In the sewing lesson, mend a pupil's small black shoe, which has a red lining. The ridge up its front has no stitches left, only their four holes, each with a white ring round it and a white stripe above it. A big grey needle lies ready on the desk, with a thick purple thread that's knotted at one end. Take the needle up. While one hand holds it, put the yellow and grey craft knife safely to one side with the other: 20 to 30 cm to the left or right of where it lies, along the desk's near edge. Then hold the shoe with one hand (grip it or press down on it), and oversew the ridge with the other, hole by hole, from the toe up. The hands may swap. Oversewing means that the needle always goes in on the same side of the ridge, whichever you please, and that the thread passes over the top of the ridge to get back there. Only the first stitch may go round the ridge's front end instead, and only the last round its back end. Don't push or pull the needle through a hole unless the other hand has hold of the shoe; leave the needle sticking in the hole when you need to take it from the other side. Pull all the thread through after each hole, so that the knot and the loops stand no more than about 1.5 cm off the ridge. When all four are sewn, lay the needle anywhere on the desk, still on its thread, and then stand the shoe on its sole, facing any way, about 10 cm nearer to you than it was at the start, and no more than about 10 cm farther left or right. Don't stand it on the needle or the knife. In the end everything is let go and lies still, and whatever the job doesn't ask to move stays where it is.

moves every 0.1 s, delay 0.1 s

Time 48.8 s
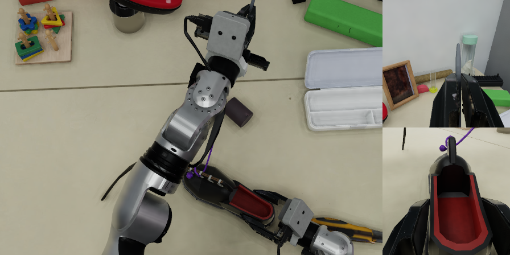C570 R520723298415518550551501586049e565699232 L517655361539501592592496461005e475666281

hold
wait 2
L495489480503502497496
L491479461506505494496
L490469444508509491496
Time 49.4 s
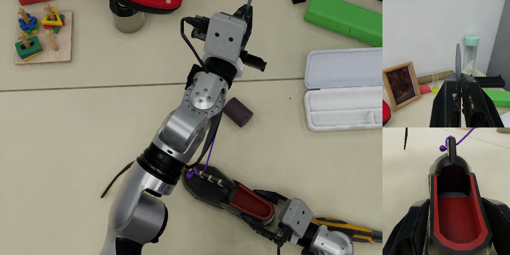C570 R520723298415518550551501586049e565699232 L514653356539497592592495461005e471669281

L494466438508511491496
L489472437507512491496
L484478438506512492496
L480486438505514494496
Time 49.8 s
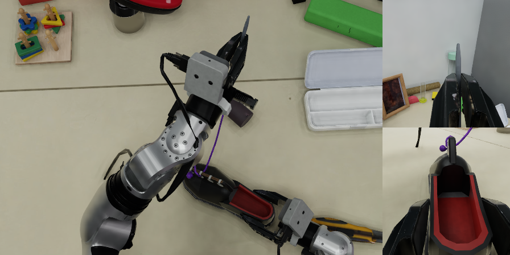C570 R520723298415518550551501586049e565699232 L511642333551482584584492447005e458678277

L479489438505514495496
L475499440502515495496
L473507441500516496496
L470515444498516497496
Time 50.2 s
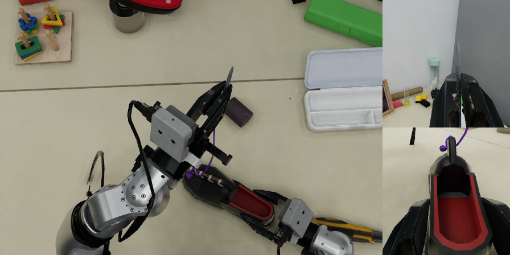C570 R520723298415518550551501586049e565699232 L503641315562477575575491435005e448685270

L470518445498517497496e469526459
L472525450495515498496e472527451
L472532454493512500496
L480544470489505505496
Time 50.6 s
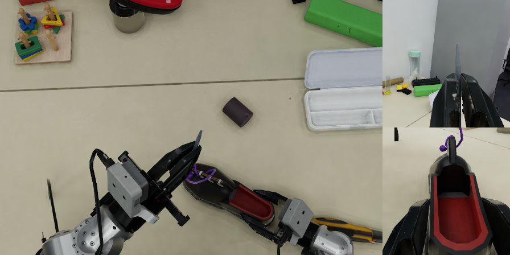C570 R520723298415518550551501586049e565699232 L493652295574480564562485423005e439694253

L488552484486501509496
L495557497484497512496
L496561503482494513496
L497563505481493514496e500506476
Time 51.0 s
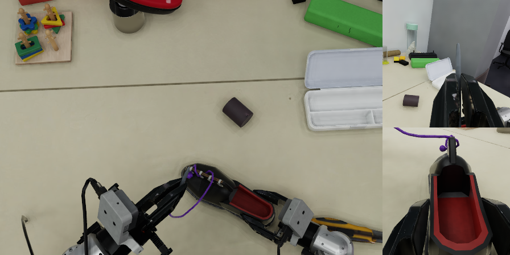C570 R520723298415518550551501586049e565699232 L492667293574497567565481427005e437698242

L497566505480493514496e500505479
L497566505480493514496
L497566504480492514496
L499565503478494513496
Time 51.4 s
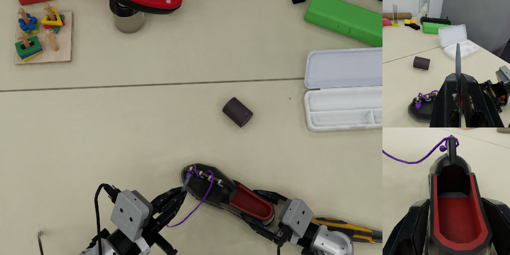C570 R520723298415518550551501586049e565699232 L491689295566525571575477438005e438700238

L501563502477496513496
L504556500475499511496
L507550499475501510496
L510546496473503507496
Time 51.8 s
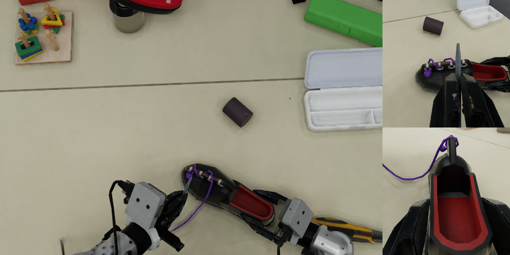C570 R520723298415518550551501586049e565699232 L492703298560546565579474445005e440701241

L511544494473504506496
L512541493473504505496
L512538493474505505496
L508527492482504503496e503496513
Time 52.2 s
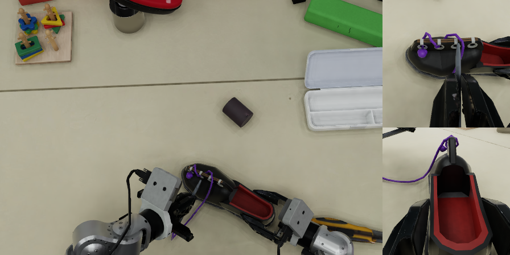C570 R520723298415518550551501586049e565699232 L496715299559565548579465449005e442700249

L503517491489502502496
L500509492495500500496
L501504494496500499496
L500503496497500499496
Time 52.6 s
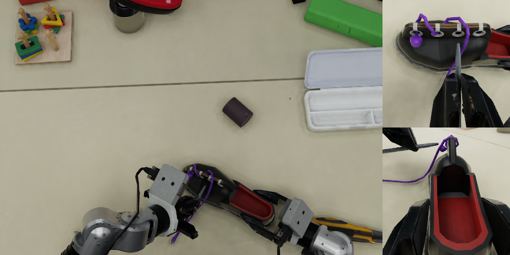C570 R520723298415518550551501586049e565699232 L497718298559569542579463451005e443699252

L500504495497500499496
L500503496
L500502497
hold
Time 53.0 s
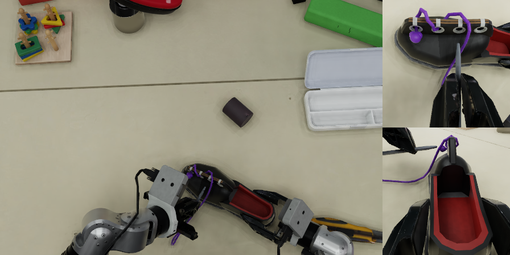C570 R520723298415518550551501586049e565699232 L497719297559570541579462452005e443699252

hold
hold
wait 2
L502501503
L505502506
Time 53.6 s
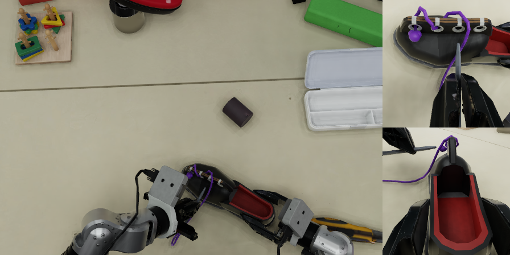C570 R520723298415518550551501586049e565699232 L498719297560569540578461452005e443699252

L506502510
L506501511
L506500512
L507500512
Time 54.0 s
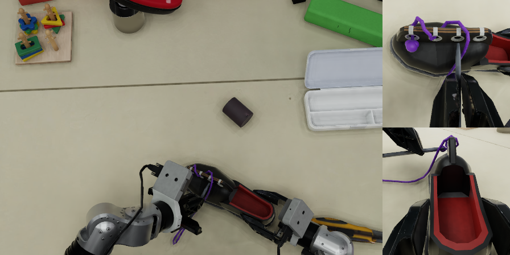C570 R520723298415518550551501586049e565699232 L500719300560569540578460452005e445699254

L506500512503500499496
L505500511505500498496
L505499510506500497496
L505499510506499497496
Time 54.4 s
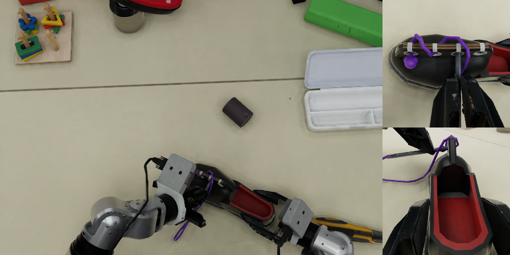C570 R520724298416518550551501586049e565699232 L502719303562566542577460450005e447699256

L505499509506499497496
L505499509506500498496
L504499507505500499496
L502499504503500500496
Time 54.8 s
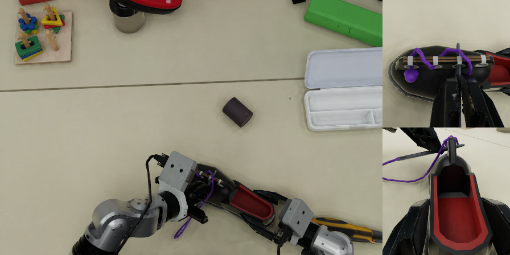C570 R520724298416518550551501586049e565699232 L503719306563562546576461448005e447699255

L501499503
hold
hold
L501499502501500500514
L501499501501500500513
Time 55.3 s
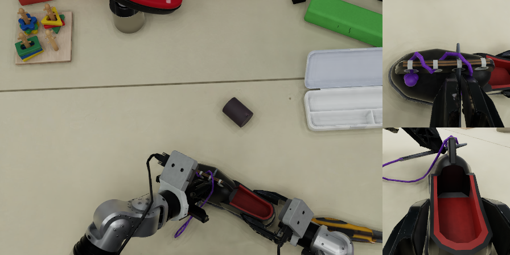C570 R520724298415518550551501586049e565699232 L503719306563562546576461448007e447700255

L501499501501500500509
hold
hold
hold
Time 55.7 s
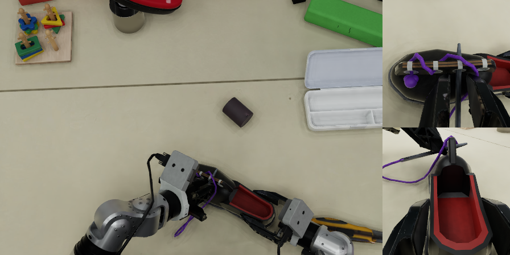C570 R520724298416518550551501586049e565699232 L503719306563562547576462448016e446700253

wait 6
L493502490504498499500
L486504480508497498500
L482504473512495497500
L482501474514495497500
L490498485510497498500
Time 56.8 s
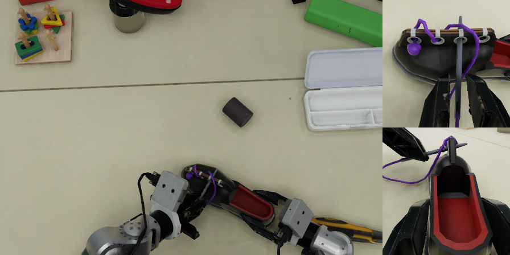C570 R520724298415518550551501586049e565699232 L498721297562554557578465449016e442702242

L496497494506499500500
hold
L499503497
L498504497498500501484
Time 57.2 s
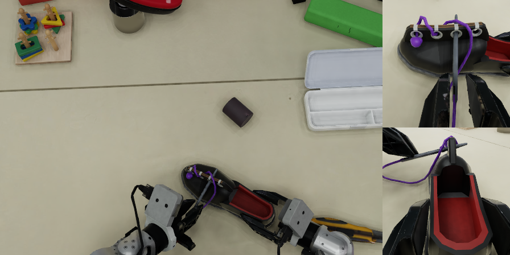C570 R520724298415518550551501586049e565699232 L497720297562551560578467447016e441702237

L498505497498500501484
L499504497498500501495
L499504497
L499503498
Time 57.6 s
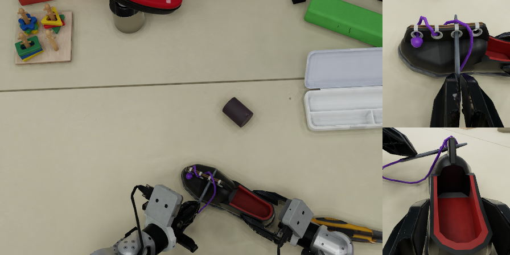C570 R520724297415518550551501586049e565699232 L497720297561551560579467448004e441702237

L499503498
L499500498493501504496
L498496497488501507496
L503497503490501506496
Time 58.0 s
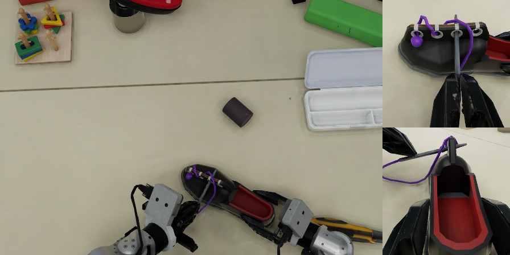C570 R520724297415518550551501586049e565699232 L497719297560557557579467449004e442702240

L508498510494500502496
L512499517
L513499519
L513498520
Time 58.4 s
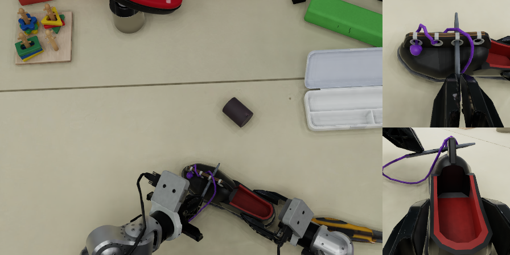C570 R520724298416518551552501586049e565699232 L500718302559561554580466451004e445702249

L513498520
L509499514
R497500497 L505499508
R495500495500496500490 L502498505
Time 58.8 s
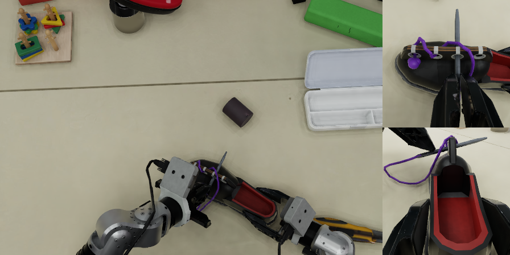C570 R522724299417518553554500584049e565699232 L503718305559561552580466450004e447701253

R495500496500497500490 L502498505
R496500496500497500490 L502498505501499500514
R496499497 L501498505501499500514
R497499497 L502498504501499500510
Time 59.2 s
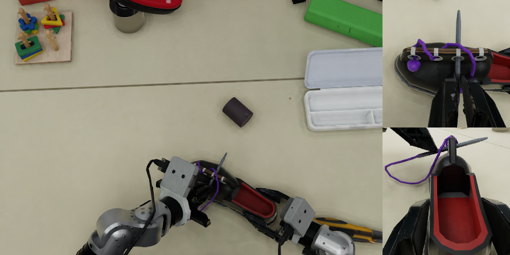C570 R520724297414518548549501587049e565699232 L503719305559562552580466450015e448701253

R503500504 L502496505
R503501504 L501496505
R503501503 L501496503
R503501502 L501496503
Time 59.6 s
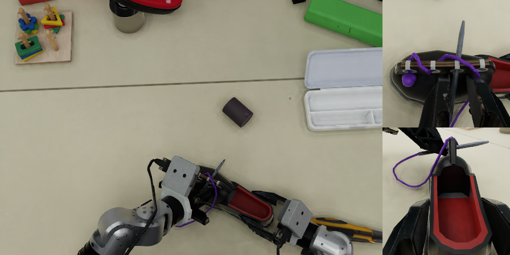C570 R520723297415518549550500587049e565699232 L503719305558562553580466451016e448701254

R502501501 L500484509499500500500
R502501501 L499472515498500501500
L503479517495500501506
R500502498 L507493514493501501506
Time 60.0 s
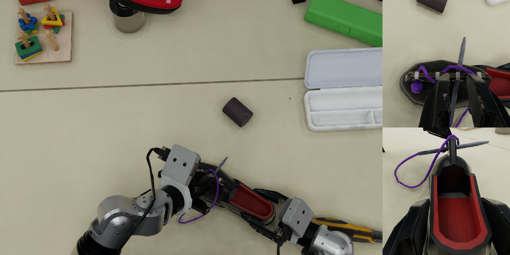C570 R520723297415518549550500587049e565699232 L503710311557562554581467451019e450698259

R502501501 L507508509492501503500
R502501502 L506509507494501503500
R502501501 L505509503496501502500
R501501501 L504510502498501502500
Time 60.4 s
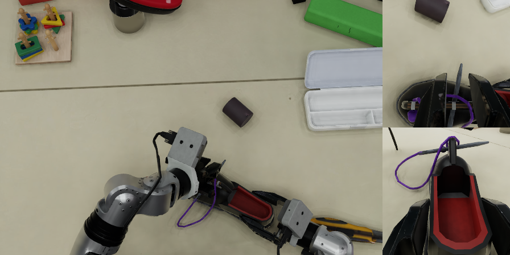C570 R520723297415518549550500587049e565699232 L506712315556566549581465453022e453695265

L504510501
L504508501
L504508502
L503506501
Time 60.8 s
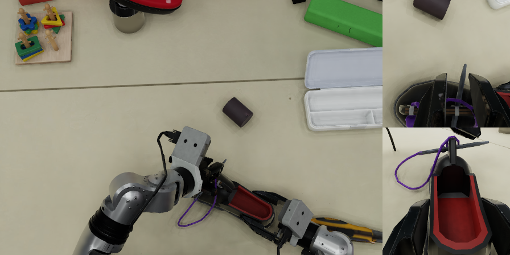C570 R520723297415518549550500586049e565699232 L507715315556567549581466453022e454695265

L502505500
L501502499
hold
hold
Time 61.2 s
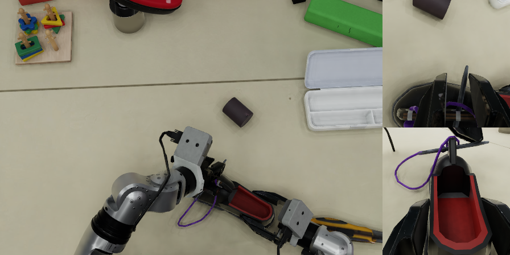C570 R520724297415518550550500586049e565699232 L507716316556567549582466453022e454694266

hold
L502501497498508502500
L503501496497515503500
L503505495496518504500
L502510494496517504500
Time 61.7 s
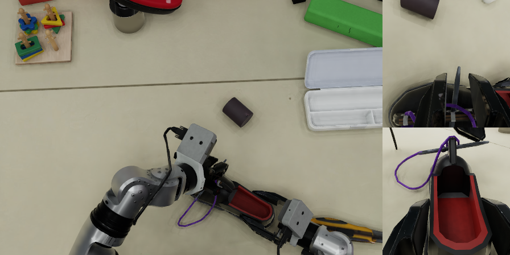C570 R520724297415518550550500586049e565699232 L509715315561569539575466443022e454692268

L501509495497510503500
L498506498499504502500
L498501500500500501478
L498500501500500501478
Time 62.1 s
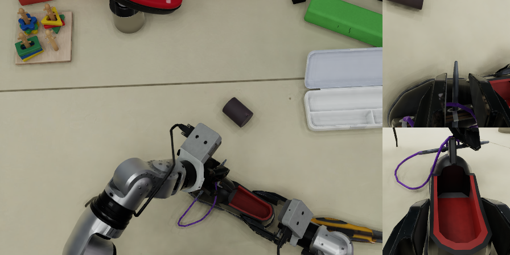C570 R520724297415518550550500586049e565699232 L510718313563571532570466437010e453689270

L498500501500500501490
hold
hold
hold
